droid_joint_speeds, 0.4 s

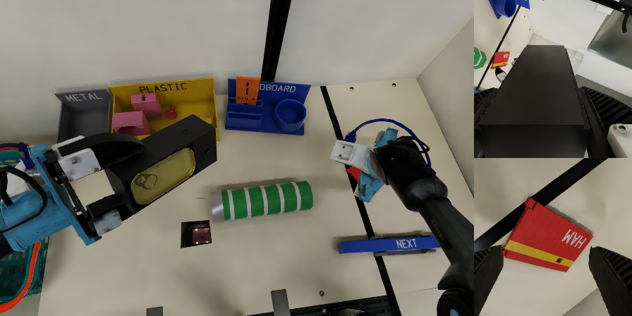R joints -9 91 -55 -26 42 -49, 334 -412 73, 27 -35 -90, 78 -47 41, 81. L joints -4 65 -55 -76 60 -22, 279 73 338, 46 -86 -24, 40 -4 92, 67. Camera 114 -36 706, 41 -7 -91, -13 -99 2

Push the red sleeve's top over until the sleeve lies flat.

[0.20, 0.02, 0.08, -0.39, 0.09, -0.62, 0.00, 0.00, 0.00, 0.00, 0.00, 0.00, 0.00, 0.72]
